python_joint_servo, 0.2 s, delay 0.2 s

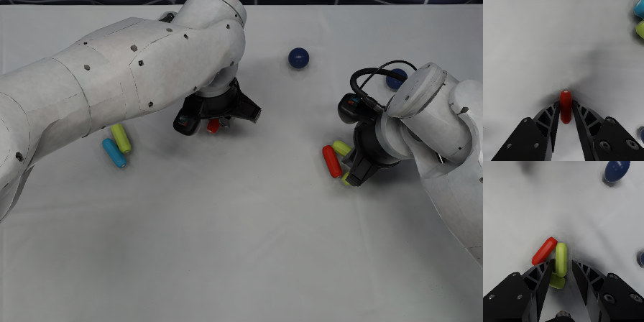R joints -67 -56 62 -93 -33 59 78, 426 -179 18, 14 21 -97, 82 -57 -1, 29. L joints 6 -80 28 -57 46 -58 -28, 489 39 20, 0 -1 -100, 48 88 -1, 18. Camera 148 -4 847, 31 1 -95, 0 -100 -1
right.servo_j([-1.163, -0.974, 1.079, -1.627, -0.577, 1.033, 1.365])
right.gripper.move(0.029)
left.servo_j([0.097, -1.399, 0.489, -0.994, 0.809, -1.010, -0.495])
left.gripper.move(0.018)

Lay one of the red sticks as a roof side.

right.servo_j([-1.165, -0.977, 1.079, -1.626, -0.577, 1.031, 1.362])
right.gripper.move(0.028)
left.servo_j([0.062, -1.439, 0.604, -0.977, 0.775, -0.965, -0.412])
left.gripper.move(0.003)
